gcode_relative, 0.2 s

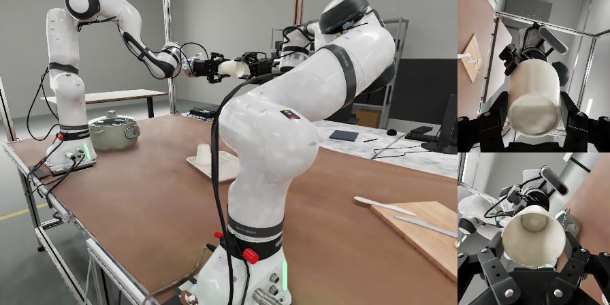R 546 24 430, -23 97 0, 48 11 -87, 79. L 537 73 429, 23 -97 2, 20 7 98, 61. Camera -379 -819 469, 68 66 -33, 70 -72 0

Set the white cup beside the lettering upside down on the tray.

T1 G91 G1 X0.0 Y0.0 Z0.0 A0.0 B0.0 C0.0 S43.4
T2 G91 G1 X-0.7 Y-0.7 Z2.0 A0.0 B0.0 C0.0 S20.9
